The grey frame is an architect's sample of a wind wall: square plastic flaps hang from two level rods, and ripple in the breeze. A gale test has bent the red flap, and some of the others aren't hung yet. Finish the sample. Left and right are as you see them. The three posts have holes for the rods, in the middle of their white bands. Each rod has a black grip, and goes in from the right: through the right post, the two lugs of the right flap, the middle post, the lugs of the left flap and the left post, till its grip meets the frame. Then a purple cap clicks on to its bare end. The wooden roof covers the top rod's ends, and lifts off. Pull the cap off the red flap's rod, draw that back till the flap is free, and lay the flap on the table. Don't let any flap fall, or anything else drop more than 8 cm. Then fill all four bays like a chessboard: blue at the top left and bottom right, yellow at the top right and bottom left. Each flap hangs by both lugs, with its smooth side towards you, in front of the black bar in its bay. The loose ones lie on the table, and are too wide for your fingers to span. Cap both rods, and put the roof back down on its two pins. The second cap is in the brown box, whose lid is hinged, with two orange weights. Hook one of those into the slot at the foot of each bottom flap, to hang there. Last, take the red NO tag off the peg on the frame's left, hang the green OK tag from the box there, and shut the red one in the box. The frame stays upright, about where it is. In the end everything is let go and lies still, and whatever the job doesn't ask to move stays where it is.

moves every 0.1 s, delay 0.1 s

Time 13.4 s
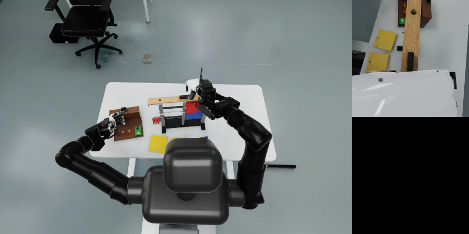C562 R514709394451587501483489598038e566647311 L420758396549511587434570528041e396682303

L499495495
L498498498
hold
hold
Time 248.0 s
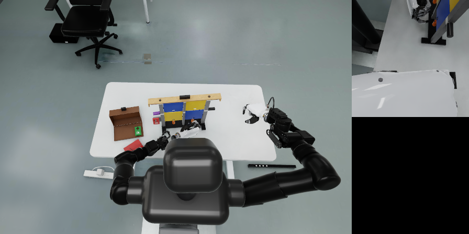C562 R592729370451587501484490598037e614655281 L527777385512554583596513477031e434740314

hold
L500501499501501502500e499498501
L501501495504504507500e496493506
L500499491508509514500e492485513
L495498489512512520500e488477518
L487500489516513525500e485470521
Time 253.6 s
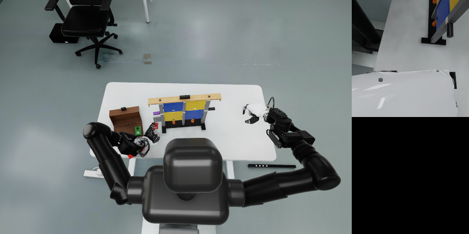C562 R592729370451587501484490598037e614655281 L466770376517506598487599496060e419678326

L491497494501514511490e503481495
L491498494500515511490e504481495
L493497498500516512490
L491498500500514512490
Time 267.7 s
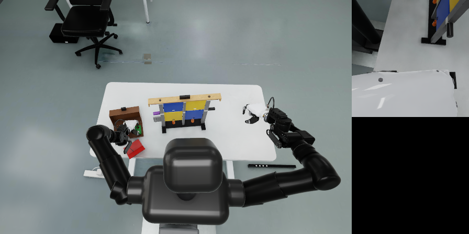C562 R592729370451587501484490598038e614655281 L436794382552585505487503599059e417686327

L500484500e491488492
L500483501e489489491
L498484501
L499484501
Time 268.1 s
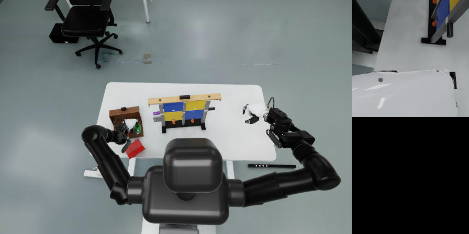C562 R592729370451587501484490598038e614655281 L436788382552585504487503599059e415682325

L500483501
L500486501
L500492502
L500498501
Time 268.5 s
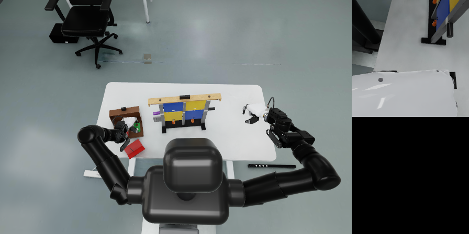C562 R592729370451587501484490598038e614655281 L436783382552585505487503599059e414678323

hold
hold
L501500499e499500499
L505500496501503499490e495502497
L511500493502506498490e490505494
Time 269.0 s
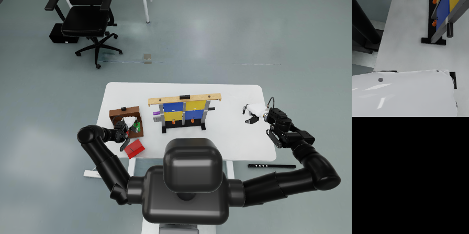C562 R592729370451587501484490598038e614655281 L436783382552585505488502599059e413678323

L515499491503508497490e486507491
L517497489504509496490e482509488
L517493489506510496490e480510484
L515489489508510496490e478510481
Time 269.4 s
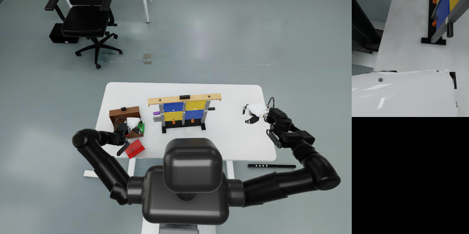C562 R592729370451587501484490598038e614655281 L444780379556583502502496600059e408681319

L514485490510511496490e478509479
L512481491511511497490e479508477
L509477493512510498490e481506476
L505475493513509500490e483504476
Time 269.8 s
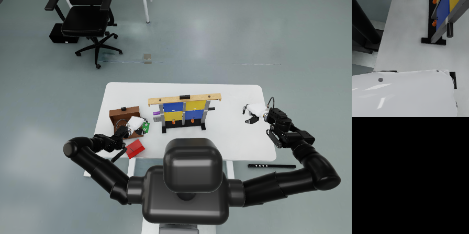C562 R592729370451587501484490598038e614655281 L453771377560580506522476595059e399684310

L503475494513508501490e485503477
L502477495512507501490e488502479
L499481495510505501490e491501483
L498486496508503501490e493500487
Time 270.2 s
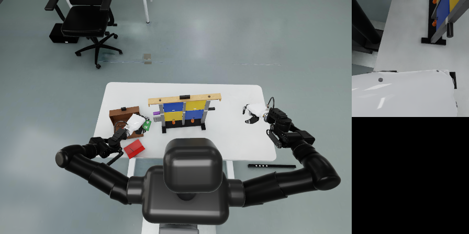C562 R592729370451587501484490598038e614655281 L455761375560579513533461586059e395685303

L499491498505502501490e496500492
L499497498e498500496
hold
hold
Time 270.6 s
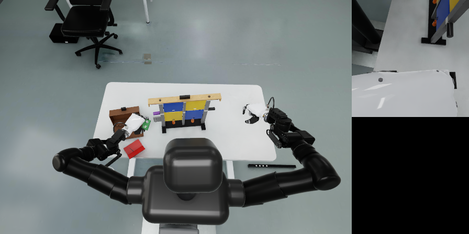C562 R592729370451587501484490598038e614655281 L455758375559579516536457583059e393685300

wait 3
L503502500501501500490e500503501
L509506499503503502490e500510503
L515513498504506504490e501519505
L519520496505507504490e501528505
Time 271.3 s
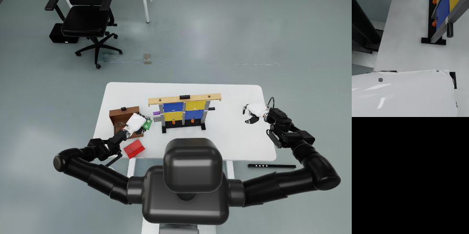C562 R592729370451587501484490598038e614655281 L458758375558579517540454579059e393688300

L519523496507505503490e501535503
L518523495508503502490e501540498
L513521495508501502490e501540493
L506519495507498501490e501536489
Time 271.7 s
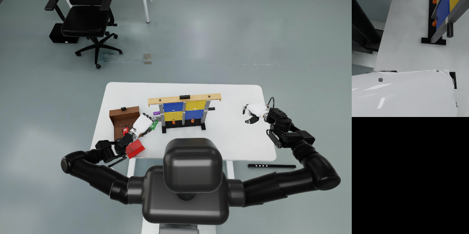C562 R592729370451587501484490598038e614655281 L466761376556579526548444567059e393700300

L501515497505497500490e501529488
L499512497502497500490e501519491
L499509497e501508496
L500504498
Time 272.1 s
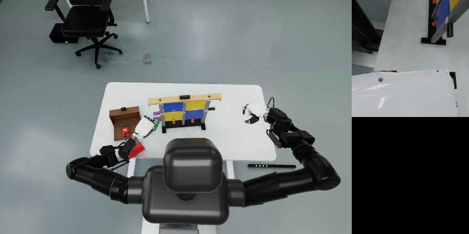C562 R592729370451587501484490598038e614655281 L467765376554577533547440564059e394710297

hold
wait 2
L500504504
L500507509
L499507511
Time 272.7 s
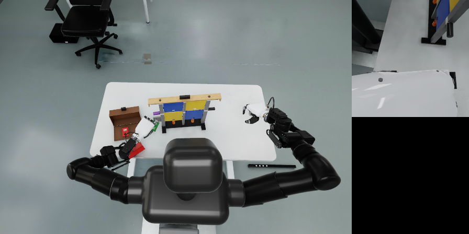C562 R592729370451587501484490598038e614655281 L466767376554578533547440565059e394711297

L500505510
L500504510
L500503510e503509500
L501501506e502507498
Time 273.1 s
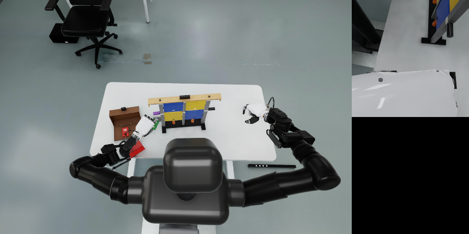C562 R592729370451587501484490598038e614655281 L466768381554577534547439564059e396714299

L500504500
L499501500500500501538
L499501500500500501538
L499501501500500500528
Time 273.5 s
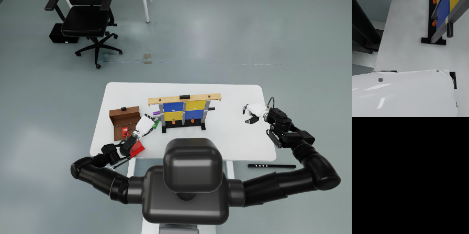C562 R592729370451587501484490598038e614655281 L466769381553578533547440565085e396715299

L500500501500500500506
hold
hold
hold
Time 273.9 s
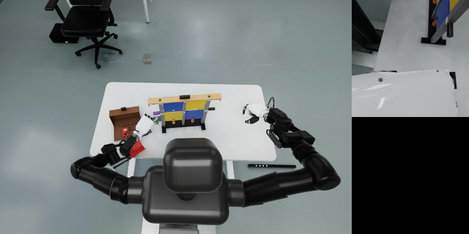C562 R592729370451587501484490598038e614655281 L466769381553578533547440565088e396715298

L497495498
L494490496
L491488496
L491490497
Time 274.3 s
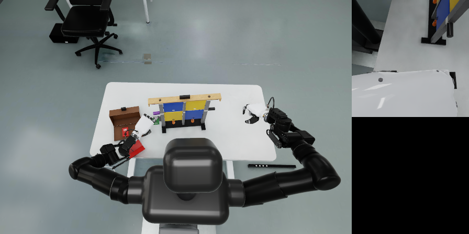C562 R592729370451587501484490598038e614655281 L465767380554578533547440565088e395713297

L493490494
L496489491
L496489490
L495490490
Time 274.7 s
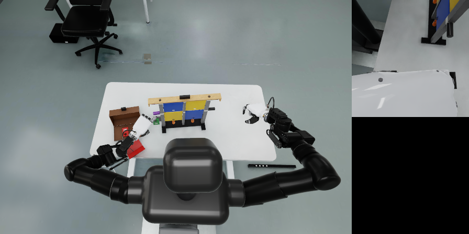C562 R592729370451587501484490598038e614655281 L463763377554578533547440565088e393709295

L495491492e495495488
L497495496e497499491
L498504495
L499502498
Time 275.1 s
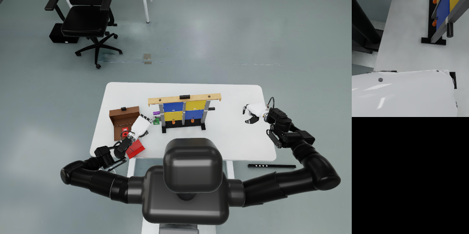C562 R592729370451587501484490598038e614655281 L462760375554577534547440564088e391707292

hold
hold
L499501500500500500460
L499501500500500500460
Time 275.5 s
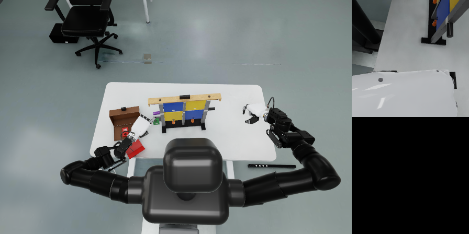C562 R592729370451587501484490598038e614655281 L462760375554578533547440565079e391707292

L499501500500500500468
L499501500500500500490
L499501500500500500495
hold
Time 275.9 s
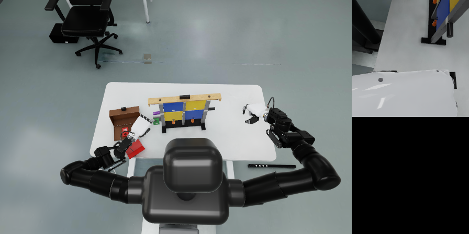C562 R592729370451587501484490598038e614655281 L462760375554578533547440564040e391707292

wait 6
L496502504499499502500e500499501
L485507515497497505500e501497504
L469509530495493509500e502494509
L455508542492489512500e503492513
